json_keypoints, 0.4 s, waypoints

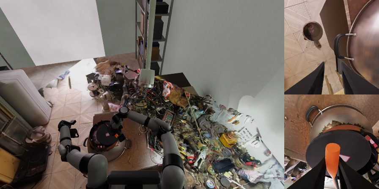R 379 156 275, 9 8 -99, -62 78 1, 21. L 447 509 102, 15 -30 -94, -9 -95 28, 30. Camera -128 -4 1200, 70 -4 -71, -2 -100 3
{"right": {"points": [368.2, 145.8, 394.2, 392.0, 139.9, 275.0, 366.4, 172.0, 275.3]}, "left": {"points": [429.0, 544.4, 215.3, 444.5, 485.1, 109.2, 449.2, 532.8, 95.0]}}

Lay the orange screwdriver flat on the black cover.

{"right": {"points": [370.7, 163.6, 374.2, 392.6, 160.3, 255.0, 370.5, 187.5, 255.3]}, "left": {"points": [429.4, 544.8, 215.9, 444.6, 485.8, 109.6, 448.9, 533.9, 95.4]}}
